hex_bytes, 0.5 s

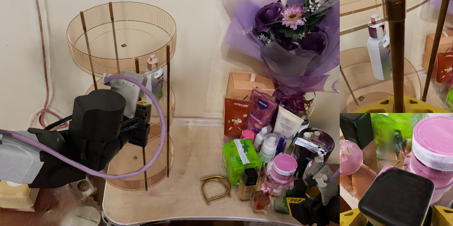R 307 720 461, -56 48 68, 76 -2 65, 51. L -59 475 515, 35 24 91, 93 1 -36, 5. Camera 806, 0 69 72, 100 0 0

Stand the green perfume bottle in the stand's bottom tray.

A2178F70B96E777726879800800800800800800FF7
